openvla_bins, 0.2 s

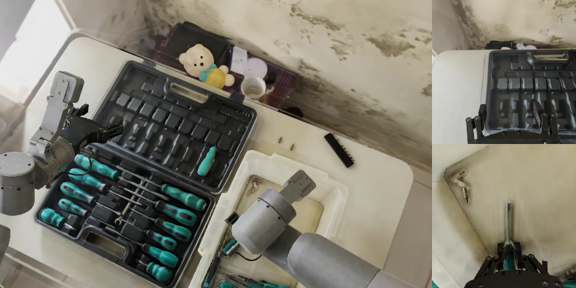R 54 181 932, -5 26 97, 70 70 -15, 16. L -228 -53 923, 31 -46 83, 93 34 -15, 70. Camera 953, 0 -35 -94

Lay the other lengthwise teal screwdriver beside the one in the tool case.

128 128 128 128 128 128 0 128 128 128 128 128 128 255
